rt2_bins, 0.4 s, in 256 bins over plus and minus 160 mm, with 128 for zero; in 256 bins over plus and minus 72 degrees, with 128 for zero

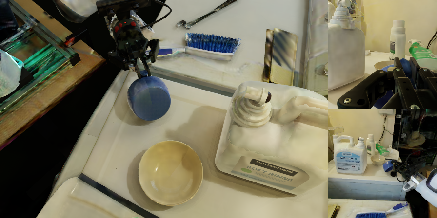R 454 234 207, 86 -48 17, -49 -87 0, 17. Camera 729 2 715, -30 33 -89, 75 67 0

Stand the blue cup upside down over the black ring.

0 103 142 103 136 142 128 255
